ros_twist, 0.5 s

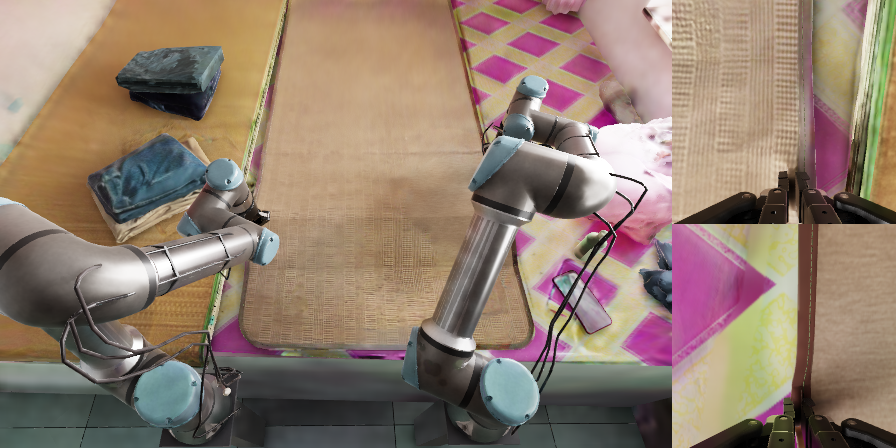R 744 -533 39, 0 1 -100, 2 100 1, 9. L 480 248 79, 18 0 -98, 2 100 0, 9. Camera -141 -6 1053, 54 1 -84, -1 -100 -1

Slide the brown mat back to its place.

right_twist: {linear: {x: 0.024, y: -0.001, z: -0.007}, angular: {x: 0.00, y: 0.00, z: 0.00}}
right_gripper: {position: 0.000}
left_twist: {linear: {x: 0.020, y: -0.001, z: -0.023}, angular: {x: 0.00, y: 0.00, z: 0.00}}
left_gripper: {position: 0.000}
